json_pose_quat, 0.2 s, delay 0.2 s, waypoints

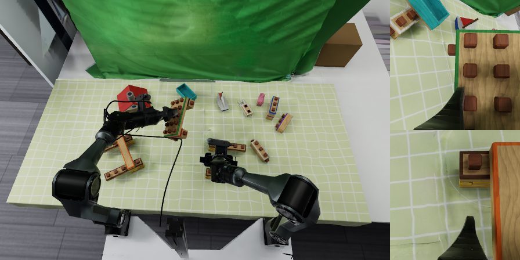R 258 -81 61, 50 -4 -86, -7 -100 0, 57. L 381 119 195, 49 -72 -49, -22 -64 73, 77. Camera -83 -6 977, 45 3 -89, 5 -100 0
{"right": {"position": [0.258, -0.081, 0.061], "rotation": [0.009, 0.965, -0.035, 0.260], "gripper": 0.057}, "left": {"position": [0.381, 0.119, 0.195], "rotation": [0.422, 0.863, 0.007, 0.279], "gripper": 0.077}}

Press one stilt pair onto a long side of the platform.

{"right": {"position": [0.261, -0.085, 0.054], "rotation": [0.013, 0.966, -0.042, 0.255], "gripper": 0.050}, "left": {"position": [0.381, 0.120, 0.195], "rotation": [0.425, 0.861, 0.010, 0.279], "gripper": 0.036}}
